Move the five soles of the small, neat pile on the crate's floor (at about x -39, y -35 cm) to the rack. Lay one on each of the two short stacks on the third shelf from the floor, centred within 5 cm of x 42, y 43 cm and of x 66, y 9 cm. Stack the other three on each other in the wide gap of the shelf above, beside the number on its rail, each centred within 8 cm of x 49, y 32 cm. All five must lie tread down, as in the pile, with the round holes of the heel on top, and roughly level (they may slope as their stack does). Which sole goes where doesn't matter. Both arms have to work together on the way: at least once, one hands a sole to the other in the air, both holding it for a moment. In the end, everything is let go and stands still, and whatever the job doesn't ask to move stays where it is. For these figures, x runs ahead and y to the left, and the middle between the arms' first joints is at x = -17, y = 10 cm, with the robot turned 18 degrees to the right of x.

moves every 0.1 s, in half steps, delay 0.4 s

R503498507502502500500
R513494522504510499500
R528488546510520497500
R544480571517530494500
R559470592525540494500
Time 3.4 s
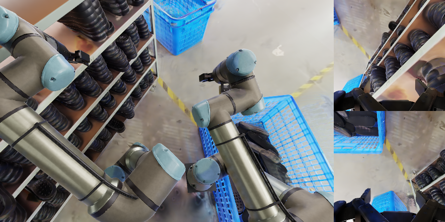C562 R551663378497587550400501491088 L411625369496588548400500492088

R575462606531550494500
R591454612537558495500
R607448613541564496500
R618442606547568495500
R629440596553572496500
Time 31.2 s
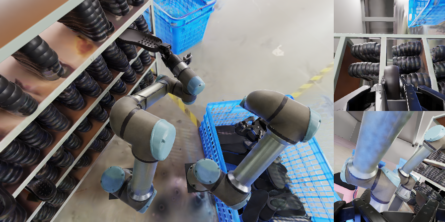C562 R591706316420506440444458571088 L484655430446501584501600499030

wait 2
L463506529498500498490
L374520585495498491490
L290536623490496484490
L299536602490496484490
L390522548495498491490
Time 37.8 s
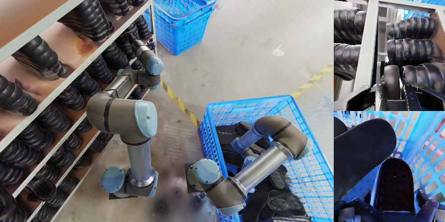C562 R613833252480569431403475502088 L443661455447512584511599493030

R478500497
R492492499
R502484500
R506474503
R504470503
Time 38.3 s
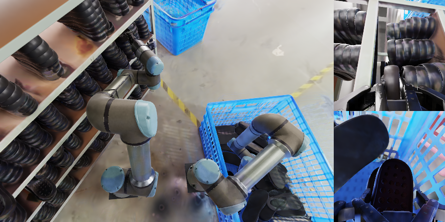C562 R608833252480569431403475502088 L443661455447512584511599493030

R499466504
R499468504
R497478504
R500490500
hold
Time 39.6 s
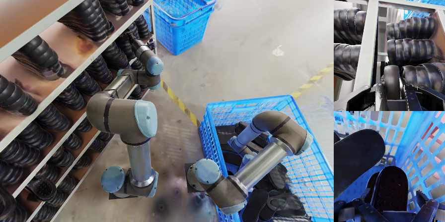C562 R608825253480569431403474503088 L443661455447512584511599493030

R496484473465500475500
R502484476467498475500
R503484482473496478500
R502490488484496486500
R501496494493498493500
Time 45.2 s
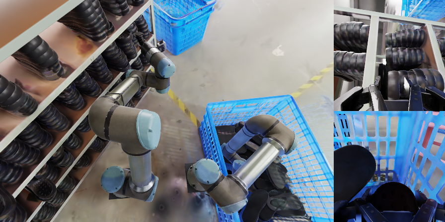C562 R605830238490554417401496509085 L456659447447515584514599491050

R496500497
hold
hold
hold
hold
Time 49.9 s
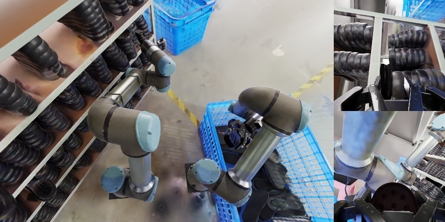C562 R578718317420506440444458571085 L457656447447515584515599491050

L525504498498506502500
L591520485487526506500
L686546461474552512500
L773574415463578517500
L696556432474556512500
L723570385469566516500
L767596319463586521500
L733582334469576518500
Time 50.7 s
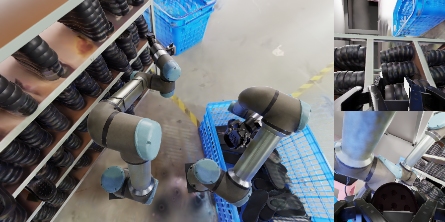C562 R578718317420506440444458571085 L479662442465522591507597479050

L711590288469580518500
L708608223467590521500
L678592251471580518500
L629584244474574514500
L600588216473578516500
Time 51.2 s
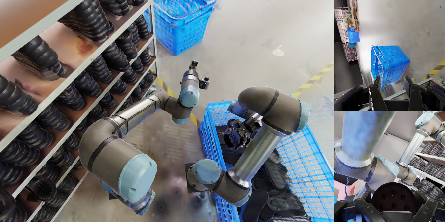C562 R578718317420506440444458571085 L532680410515545588475588460050

L583572251478566513500
L543558290482554510500
L521548317483546508500
L517546317483546508500
L503518424493518505500
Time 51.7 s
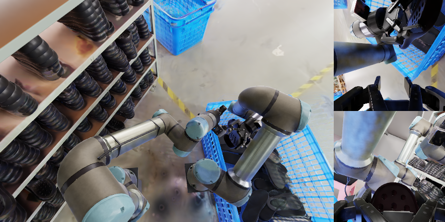C562 R578718317420506440444458571085 L568702347554567550438573470050

L500506484
hold
hold
hold
L517520509
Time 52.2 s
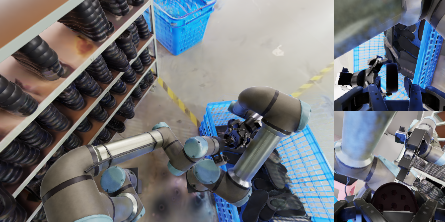C562 R578718317420506440444458571085 L572710314562574527428567482050

L543556521
L553574524
L532550513
L510516503
hold
hold
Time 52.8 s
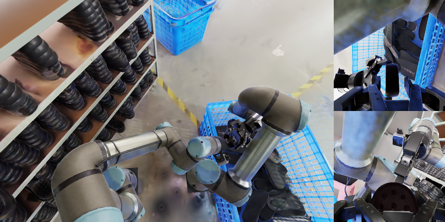C562 R578718317420506440444458571085 L576716317561574527428566482050

hold
L500498500500500500472
L500498500500500500472
L500498500500502500472
L500500500500500498487
L500502498500500500493
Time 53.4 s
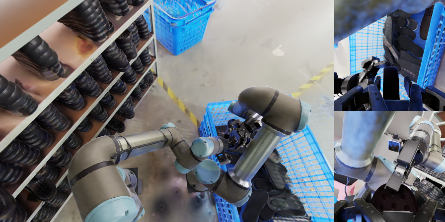C562 R578718317420506440444458571085 L579720318561574527428566481050

L500502500500500500493
L498502500500500502493
L498502500
hold
hold
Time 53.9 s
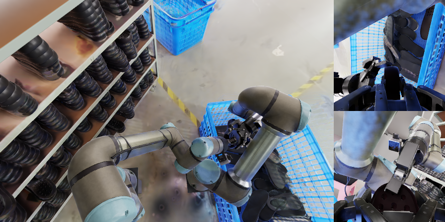C562 R578718317420506440444458571085 L579720318562574527428567482029

hold
R500500498500500500514
hold
hold
hold
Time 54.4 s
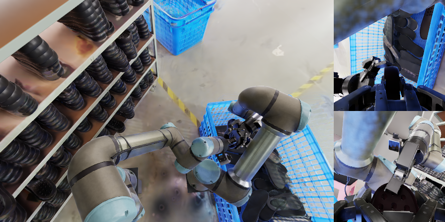C562 R578718318420506440444458571085 L579720318561574527428567482029

R500496498
R501492496
R505484495
R509478493
R512478498
R514480500
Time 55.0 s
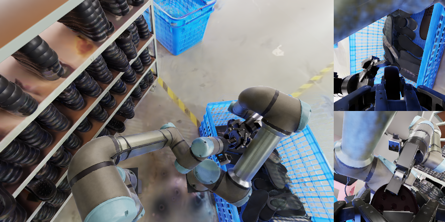C562 R578718317420506440444458571088 L579720318561574527427566482029

R516482502
R516482502
R520482501
R524482500
R522486499
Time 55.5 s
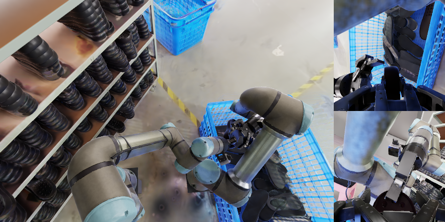C562 R580714317420506440444458571088 L579720318561574527427566482029

R522486499
R525484498
R523484497
R520484499
R522484499
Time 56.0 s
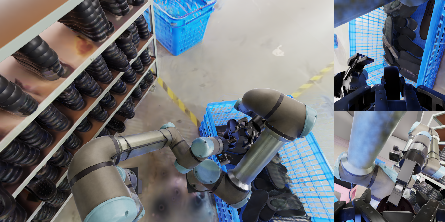C562 R585710317420506440444458571088 L579720318561574527427566482029

R522484499
R512492498
R502496498
hold
hold
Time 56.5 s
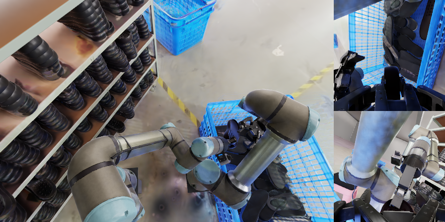C562 R590707316420506440444458571088 L579720318561574527427566482029

hold
L499498506
L495488521506494499490
L487472545513488496490
L480454570521480495490
L469438590525474494490
L456422607529466494490
L440404617534460491490
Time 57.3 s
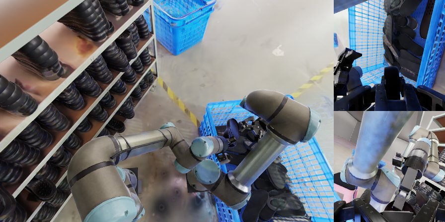C562 R591706316420506440444458571088 L578719320561574530428567482029

L426388620536454489490
L405376622538448487490
L388364615538444487490
L369356604541442486490
L354352588539440481490
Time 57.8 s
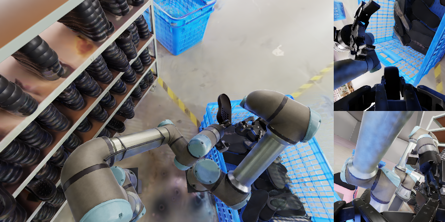C562 R591706316420506440444458571088 L569702342553560559437575481029

L339354567537438479490
L327360547536436477490
L322370526533436479490
L323384504532438476490
L328398487528440476490
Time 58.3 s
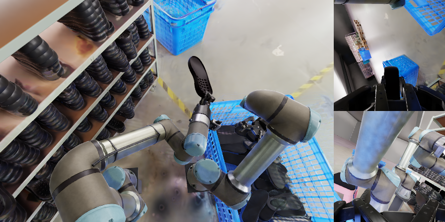C562 R591706316420506440444458571088 L540671365524532592455588481029

L338416472526444475490
L352432462521448479490
L369448456519454481490
L389462455515460482490
L413474461513468484490
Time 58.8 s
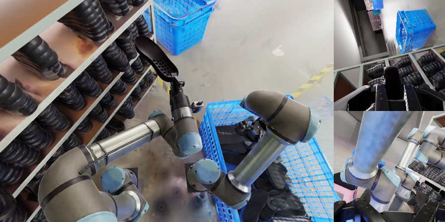C562 R591706316420506440444458571088 L501643368479507597481597489029

L438482469510478487490
L462490480505486493490
L483496491502494498490
L496498499
hold
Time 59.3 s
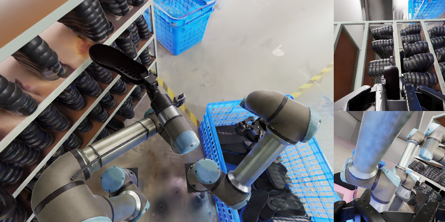C562 R591706316420506440444458571088 L474633359449500586497600499029

hold
hold
hold
L495500507
L481498521503502496490
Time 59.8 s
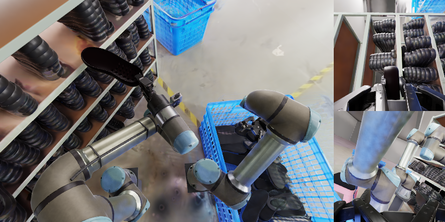C562 R591706316420506440444458571088 L471632357445499583499600501029

L458494540505502495490
L438492553509502493490
L423492559509502493490
L413494558511504492490
L408494551511504492490
L409496541511504492490
L417498530509504493490
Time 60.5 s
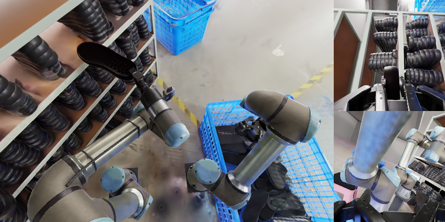C562 R591706316420506440444458571088 L463631365446498584502600504029

L430500520509504493490
L450502513507502495490
L469502506
L486500502
L496500499
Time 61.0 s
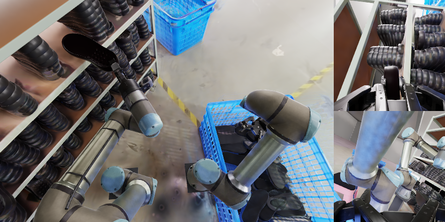C562 R591706316420506440444458571088 L443630375449494586509599512029

hold
hold
hold
L491502509500500502490
L469508532495498507490
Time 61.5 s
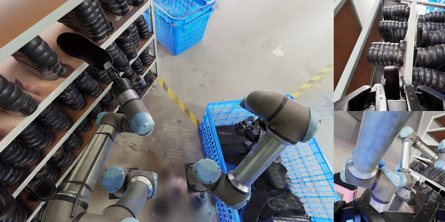C562 R591706316420506440444458571088 L437630376449493586511598514029

L437518559490496515490
L408526575485496520490
L392526575485496520490
L398526560486496516490
L428518538490496511490
L465508515495498505490
L492500503
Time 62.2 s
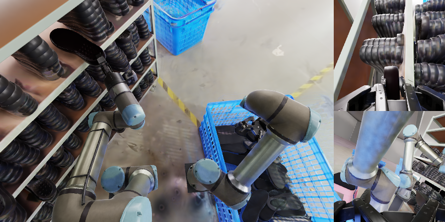C562 R591706316420506440444458571088 L425633387448494585502600508029

hold
hold
hold
hold
R500506498
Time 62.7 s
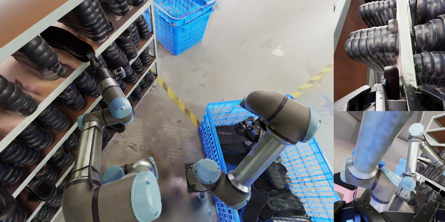C562 R591706316420506440444458571088 L414636393447495584495600503029

R504524488502496498500
R507550477505492495500
R512580461509488493500
R515604450511484492500
R519626438514482490500
R523642429514478488500
R524658421514476484500
R527668415515474482500
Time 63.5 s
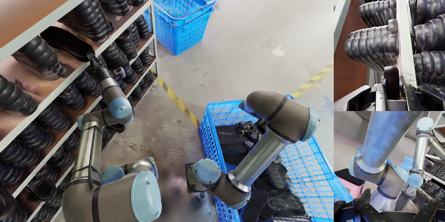C562 R592716311424512436438457566088 L414636393447495584495600502029

R527676411515472480500
R530680407513472480500
R530678405513470478500
R530676403512472475500
R528668405512472475500
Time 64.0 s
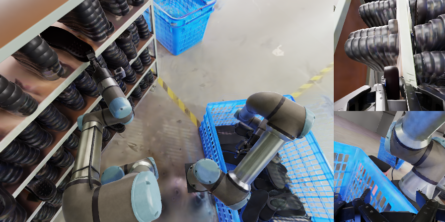C562 R598751294439529426422459548088 L414636393447495584495600502029

R526658409510474475500
R523644412510474475500
R522630416508476475500
R520614422505478477500
R516598430503480476500
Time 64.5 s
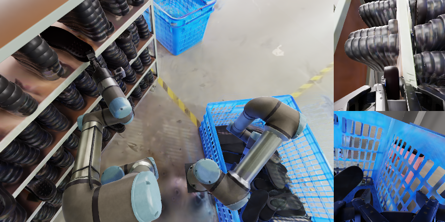C562 R605791272464546419407472525088 L414636393447495584495600502029

R511582437503482478500
R510566445503484482500
R506552456502488486500
R505536466501492490500
R501520480501496494500
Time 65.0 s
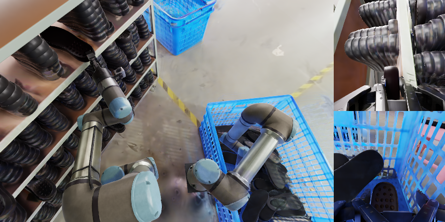C562 R610819255490556418401490506088 L414636393447495584495600502029

R499508490
R499502496
hold
hold
hold
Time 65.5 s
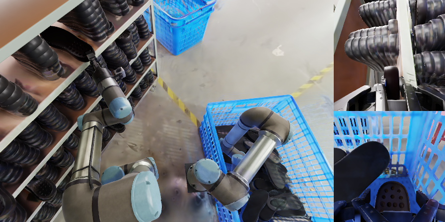C562 R611828247501558418400500498088 L414636393447495584495600502029

hold
R495502505505502509500
R491502517516506527500
R492500525522508531500
R499498518515506520500
R501498506503502505500
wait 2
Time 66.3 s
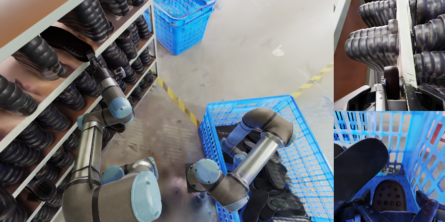C562 R610828248494562422400490500088 L414636393447495584495600502029

hold
R504512511509502507500
R514532526523504520500
R523538534531506523500
R519522523520502513500
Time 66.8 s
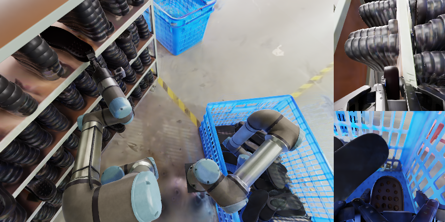C562 R610828250489564424401485501088 L414636393447495584495600502029

R509506509508500503500
hold
hold
hold
R502506500
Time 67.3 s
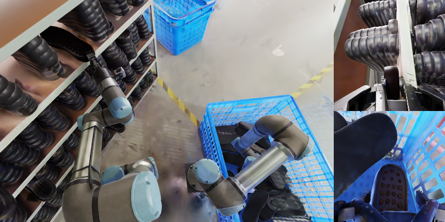C562 R613834254480573434403474501088 L414636393447495584495600502029

R502514500
R500518498
R498520498
R499524496
R497530495
R497522495
R488512496
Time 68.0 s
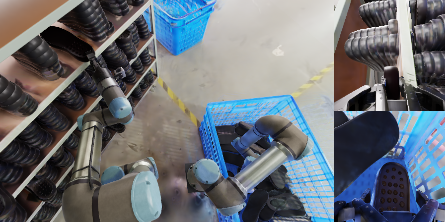C562 R613836254481573435403474500088 L414636393447495584495600502029

R480506499
R478504499
R482502499
R484500498
R492494499
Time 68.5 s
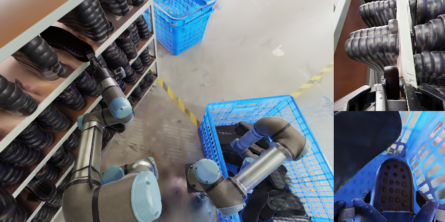C562 R612840254481573435403475500088 L414636393447495584495600502029

R502486500
R506474501
R504468503
R500478502
R500478502
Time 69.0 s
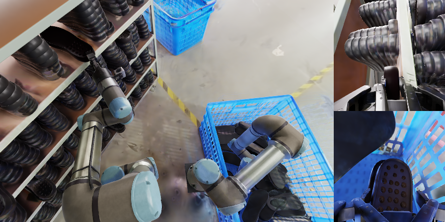C562 R609840254481573435403475500088 L414636393447495584495600502029

R500474502
R500478502
R500490502
hold
hold
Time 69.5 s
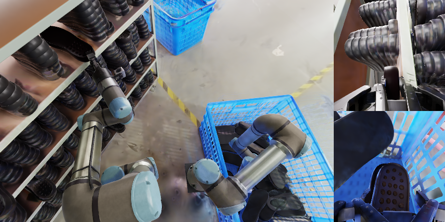C562 R610834254480573435403474500088 L414636393447495584495600502029

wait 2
R497498495497502495500
R492494485490502486500
R488490472482502473500
R487484462477500464500
R491480462479498463500
R496484473486498474500
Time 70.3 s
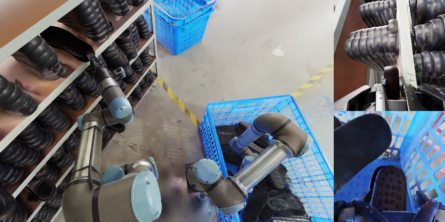C562 R610832254481573434403476501088 L414636393447495584495600502029

R498492486494500487500
R499500496
hold
hold
hold
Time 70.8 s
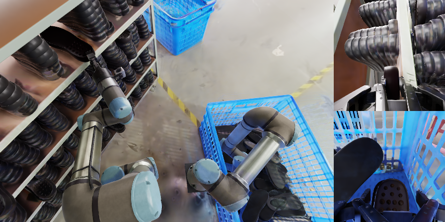C562 R608828247498565424400500503088 L414636393447495584495600502029

R497506490502498498500 L500506500498500498490
R497514481 L500512502499500496490
R498516473503498496500 L500514502497500493490
R498518473503500496500 L500514502
R498518473503498494500 L500508500498500498521
R498518473503498494500 L500504500500500500521
R498520475501498492500 L500502500500500500521
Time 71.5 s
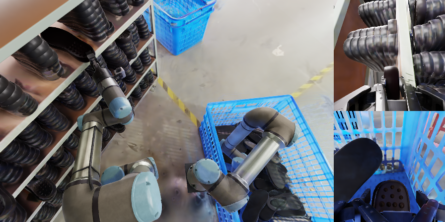C562 R608830245500566425400502502088 L413637393447497584497600502029

R497524477499500490500 L502502500500500500513
R496520483499500492500 L500504500
R500516488499500494500 L511502496
R501516490499498494500 L522500489
R499516490 L526498488
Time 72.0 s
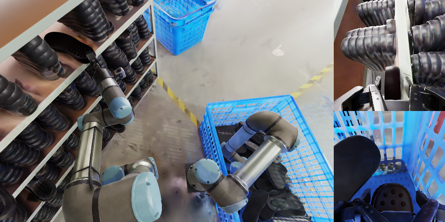C562 R608834240504568426400507501088 L413638393446498584498600502049

R501512494 L524498485
R503508496498500498500 L524498485
R503506496 L524498485
R504504499 L522492491497500495500
R504502499 L521484493495500493500
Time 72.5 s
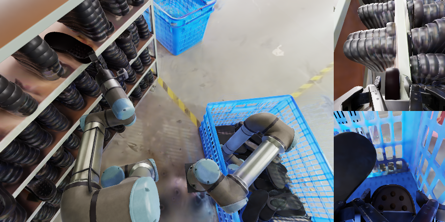C562 R607838237508567426401512500088 L417638392446498584498600501050

R504502499 L519482497497500493500
R502506500497502504500 L512480502497500493500
R502508500499502510500 L505474505497500493500
R500508500499502510500 L501476504497500493500
R498506498499500510500 L495482507497500492500
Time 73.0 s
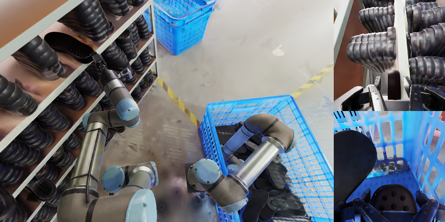C562 R608839236508566425401513500088 L422636389446501584501600499050

R500506502499500510500 L488484512494500489500
R498506498498502512500 L486480514494500489500
R498506498499502510500 L482488514495500493500
R498506500499502506500 L478496515
R498504500 L478498511
